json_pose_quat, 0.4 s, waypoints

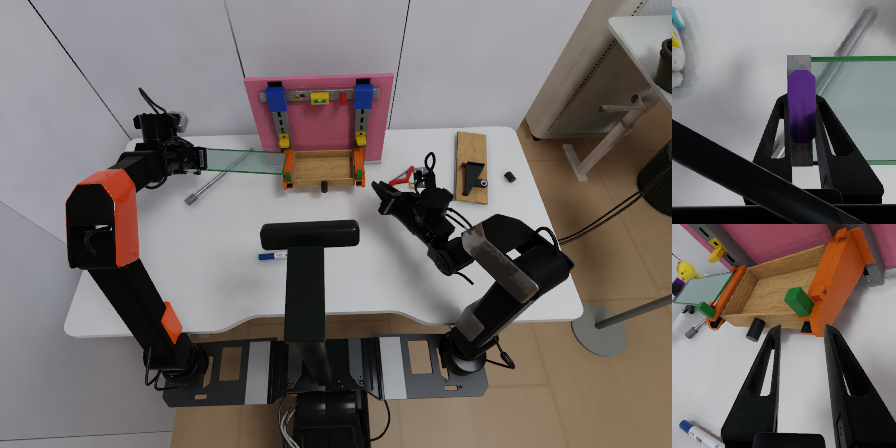R 337 -148 130, 84 52 -17, 34 -75 -57, 27. L 469 305 116, 71 -9 -70, -13 -99 0, 15. Camera -147 -32 806, 49 -1 -87, -5 -100 -1
{"right": {"position": [0.337, -0.148, 0.130], "rotation": [0.355, -0.764, 0.024, -0.537], "gripper": 0.027}, "left": {"position": [0.469, 0.305, 0.116], "rotation": [0.026, 0.920, -0.058, 0.388], "gripper": 0.015}}

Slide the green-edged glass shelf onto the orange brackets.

{"right": {"position": [0.336, -0.147, 0.130], "rotation": [0.355, -0.764, 0.026, -0.538], "gripper": 0.028}, "left": {"position": [0.460, 0.295, 0.118], "rotation": [0.018, 0.921, -0.043, 0.388], "gripper": 0.001}}
